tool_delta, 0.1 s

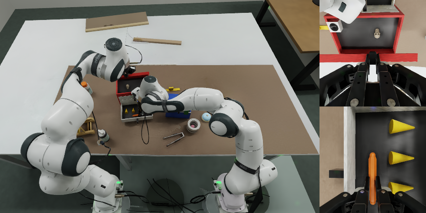R -147 1087 585, -26 96 -12, -14 9 99, 12. L -208 811 708, -4 94 34, -99 0 -12, 13. Camera 1130, -1 86 51, 100 1 0

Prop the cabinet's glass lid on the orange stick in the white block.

R500499497500500500488 L500500500500500500487
